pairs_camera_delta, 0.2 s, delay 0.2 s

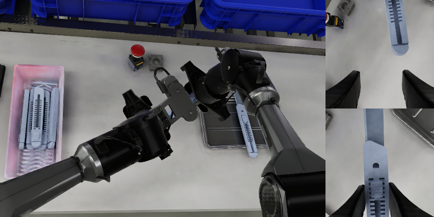R 66 -23 857, -36 19 91, 61 79 7, 23. L -31 24 777, -2 -8 100, 51 86 8, 46. Camera 875, 18 -44 -88

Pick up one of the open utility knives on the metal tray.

R: position x=-10 y=-11 z=-16 rotation rx=+0.2 ry=+0.6 rz=+6.7 grip=-23 | L: position x=+16 y=-7 z=-15 rotation rx=+2.0 ry=+4.1 rz=+0.4 grip=+1
